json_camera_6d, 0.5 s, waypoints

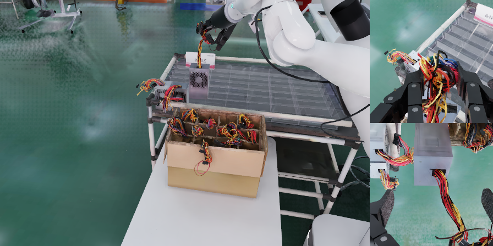R 133 -321 1243, -47 74 47, -6 51 -86, 95. L 70 -380 1202, -39 -4 92, 89 -25 37, 32. Camera 1028, 0 -81 -58
{"right": {"position": [0.133, -0.321, 1.243], "rotation": [0.878, 0.436, 0.197, -0.059, 0.508, -0.859], "gripper": 0.095}, "left": {"position": [0.070, -0.380, 1.202], "rotation": [-0.220, -0.966, -0.133, 0.895, -0.255, 0.367], "gripper": 0.032}}

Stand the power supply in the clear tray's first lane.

{"right": {"position": [0.080, -0.236, 1.308], "rotation": [0.871, 0.472, 0.135, -0.161, 0.535, -0.830], "gripper": 0.095}, "left": {"position": [0.070, -0.380, 1.202], "rotation": [-0.221, -0.966, -0.134, 0.895, -0.255, 0.366], "gripper": 0.000}}
